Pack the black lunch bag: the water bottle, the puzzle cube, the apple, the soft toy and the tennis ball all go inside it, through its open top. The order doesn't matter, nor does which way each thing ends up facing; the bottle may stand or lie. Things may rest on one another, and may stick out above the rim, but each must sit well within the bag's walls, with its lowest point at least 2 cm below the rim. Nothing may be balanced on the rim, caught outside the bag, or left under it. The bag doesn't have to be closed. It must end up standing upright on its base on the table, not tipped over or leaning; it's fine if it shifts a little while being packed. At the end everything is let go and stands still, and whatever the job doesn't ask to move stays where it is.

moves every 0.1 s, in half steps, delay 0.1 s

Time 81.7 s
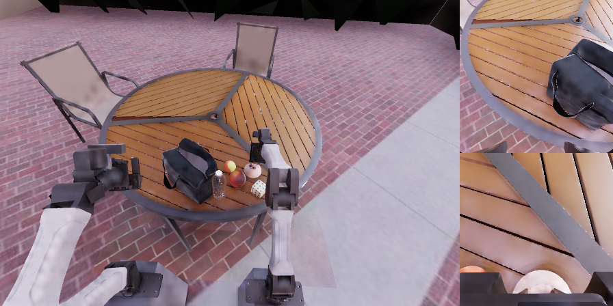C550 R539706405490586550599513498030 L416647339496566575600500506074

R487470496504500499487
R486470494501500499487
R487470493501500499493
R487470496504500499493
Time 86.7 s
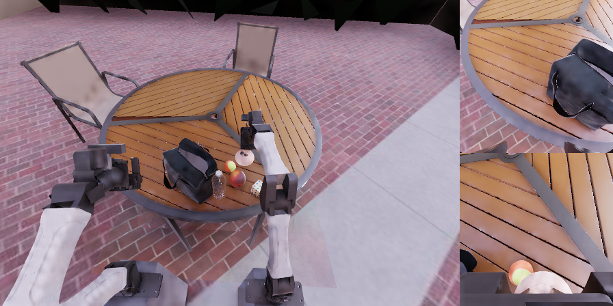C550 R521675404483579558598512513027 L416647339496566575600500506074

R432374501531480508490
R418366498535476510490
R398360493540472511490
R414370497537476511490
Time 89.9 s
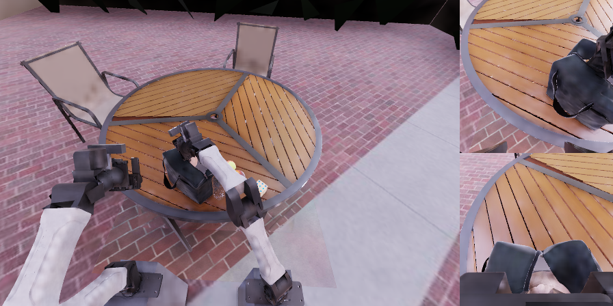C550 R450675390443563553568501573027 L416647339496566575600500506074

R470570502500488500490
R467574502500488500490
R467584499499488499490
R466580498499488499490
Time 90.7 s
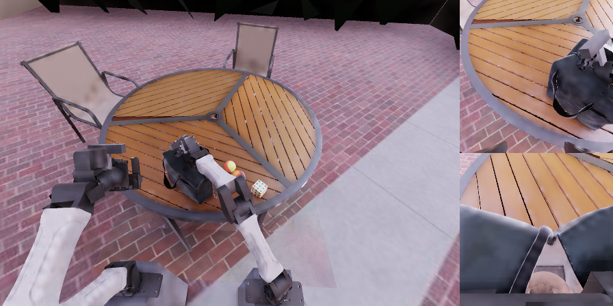C550 R447698393443566549565500576027 L416647339496566575600500506074

R474526495501492504490
R477530492500492503490
R479526490500492503490
R483518495500492503527
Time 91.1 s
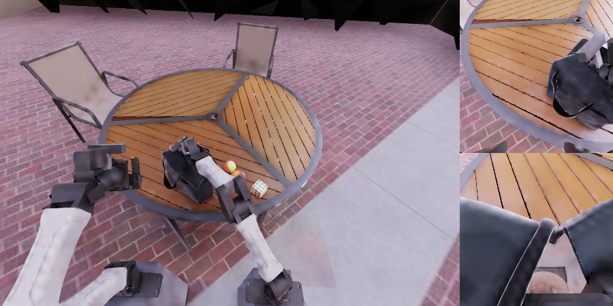C550 R447701393443566549564499576027 L416647339496566575600500506074

R490510499503494503527
R493506504503494503519
R493504501503494503500
R493502501
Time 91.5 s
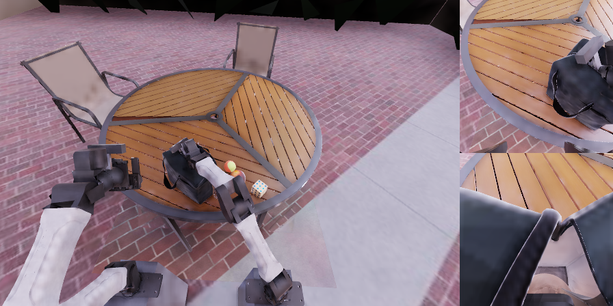C550 R447703393443566549564499577053 L416647339496566575600500506074

R492502500
R492504500
R490504499
R490502499
R490504499
R490502499
R490502499
R492502500
R492502500
R492502500
R490502499
R490502499
R492504500
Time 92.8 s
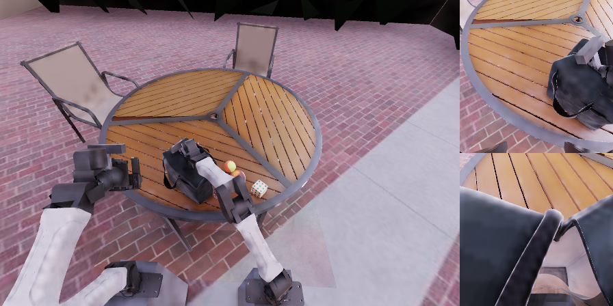C550 R446702393442566548563499577052 L416647339496566575600500506074

R492504500
R492504500
R493504501
R494504500
R496504499
R496506499
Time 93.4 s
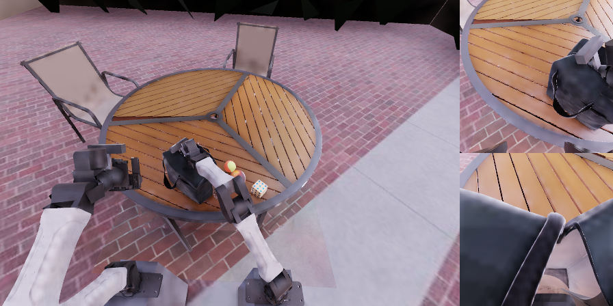C550 R446702393441565548563499578052 L416647339496566575600500506074

R496506499
R496504499
R497506500
R497504500
R497504500
R493456504506500506500
R490406510511500511500
R497370511513502513500
R502334513516502515500
R495332517519502518500
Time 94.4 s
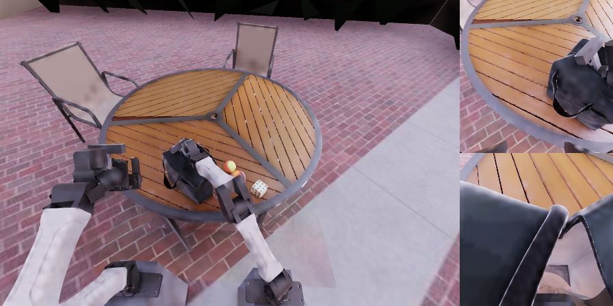C550 R447702392443567546563500578052 L416647339496566575600500506074

R486342520523502520500
R500342511519504518500
R513342498511506514500
R513360498510506513500
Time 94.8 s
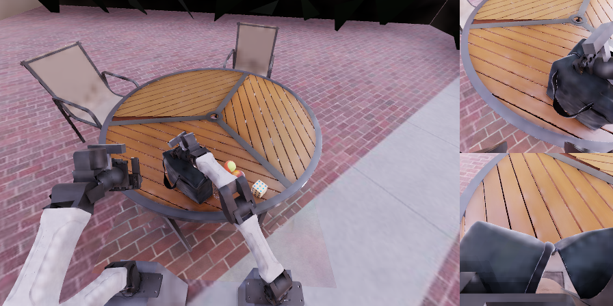C550 R447691392441565548563499578052 L416647339496566575600500506074

R516340501514510517500
R514356506514510517500
R523348500511514514500
R541334490509524514522
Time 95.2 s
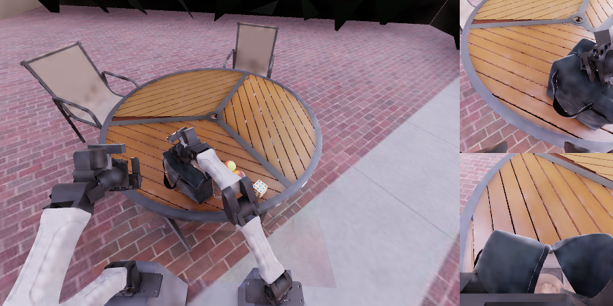C550 R448682390441565548564500577052 L416647339496566575600500506074

R535350495510522513522
R547328492511530514510
R537358500513524513500
R557384499506532511500
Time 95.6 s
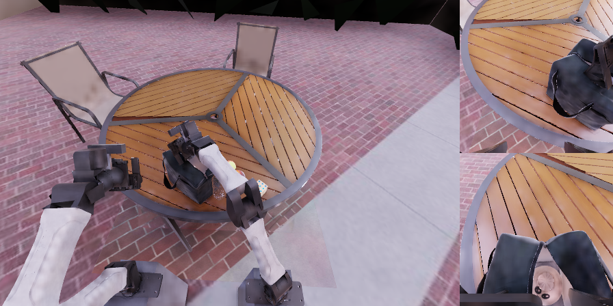C550 R453671386445567551570503572074 L416647339496566575600500506074

R576404496500540508500
R571420496499536507500
R581428501499540507500
R588438502497542509500
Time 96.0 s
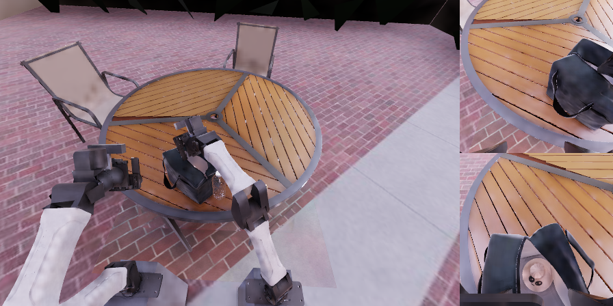C550 R461664386453568556579505561074 L416647339496566575600500506074

R578446498496538507500
R585448502496542507500
R591448499494546509500
R571448496497538509500
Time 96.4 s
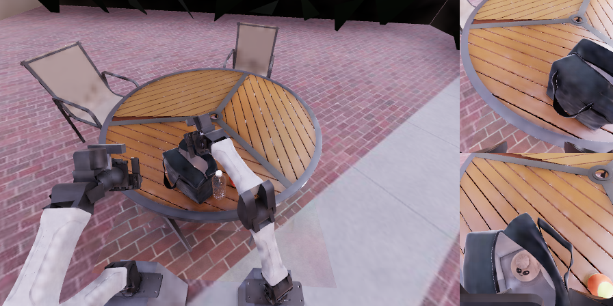C550 R472663386463572558588508546074 L416647339496566575600500506074

R578448498500542508500
R585450493499546507500
R569452492500538506500
R576452494500542506500
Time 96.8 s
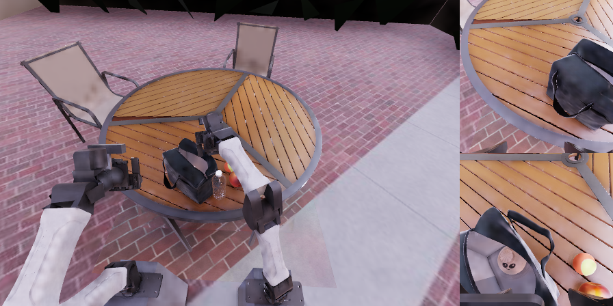C550 R483664385474576559595510529074 L416647339496566575600500506074

R583456489499548504500
R568456488500538506500
R573458491503544506500
R582464485500548503500
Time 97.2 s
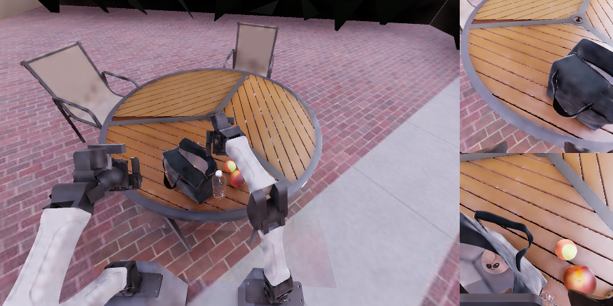C550 R493665384486580558599510511074 L416647339496566575600500506074

R592474478496554501500
R596480479496558501500
R596488476499558501500
R590492474500558500500
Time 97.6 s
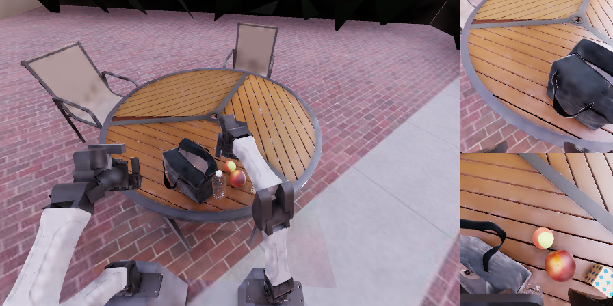C550 R506668381501585552599507487074 L416647339496566575600500506074

R565482480504544501500
R563484481507542501500
R568490479507544501500
R562486485510540501500
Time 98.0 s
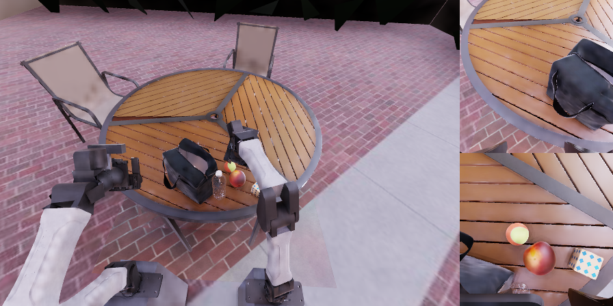C550 R516674376513588545594503466074 L416647339496566575600500506074

R564494487511540500500
R561502481510538498500
R565512474507538499500
R551498485508530500500
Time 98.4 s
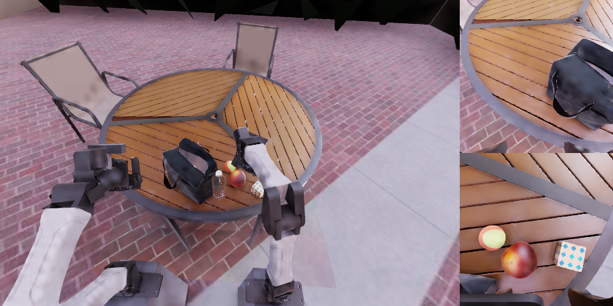C550 R525681372523589539587500451074 L416647339496566575600500506074

R549500487511528500500
R547500490517526500500
R549506484516526498500
R547502484513524498500
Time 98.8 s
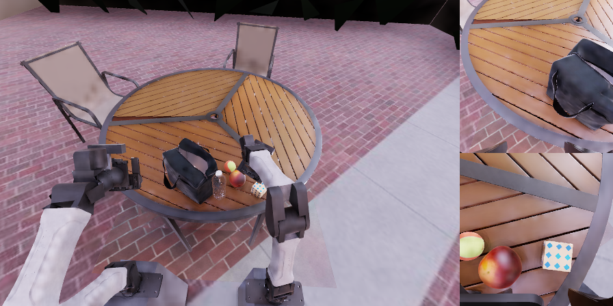C550 R532688368528589536581499441074 L416647339496566575600500506074

R535496493513518498500
R524490501513514498500
R520486505513510498500
R518484507511510500500
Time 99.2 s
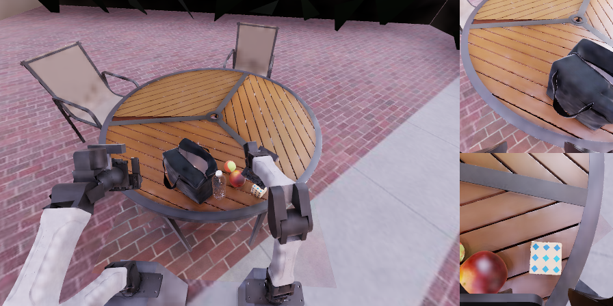C550 R536694366531589534577497436074 L416647339496566575600500506074

R517486505511510500500
R516488507510510498500
R514490506508508500500
R516492507508508500500
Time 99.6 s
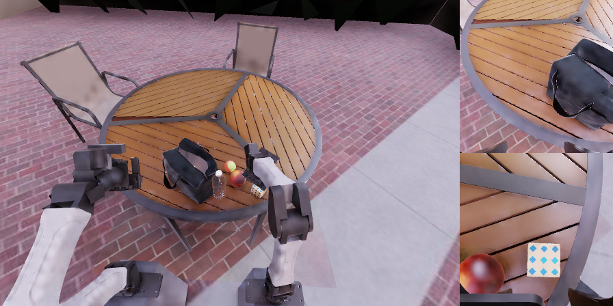C550 R538696365532589534576497435074 L416647339496566575600500506074

R514494506507508499500
R513490504507508499500
R511488506507506499500
R510488507507506499500
